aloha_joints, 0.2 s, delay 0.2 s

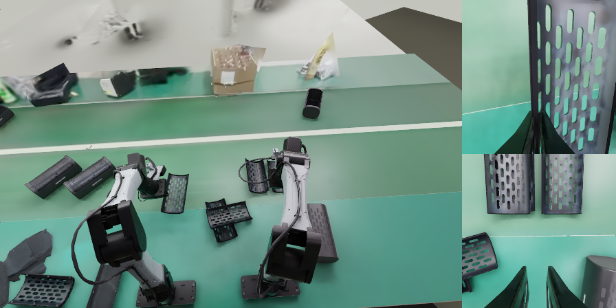R joints -15 84 77 -65 -5 -14, 307 -250 191, 32 1 -95, -1 -100 -1, 19. L joints 14 98 73 -56 18 14, 344 209 107, 22 -26 -94, -7 -96 26, 7. Camera -119 -62 896, 64 -2 -77, -6 -100 -3
[0.236, 1.710, 1.269, -0.970, 0.310, 0.245, 0.07, -0.267, 1.458, 1.338, -1.137, -0.093, -0.252, 0.20]

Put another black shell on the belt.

[0.234, 1.720, 1.278, -0.986, 0.346, 0.256, 0.00, -0.267, 1.458, 1.338, -1.137, -0.093, -0.252, 0.18]
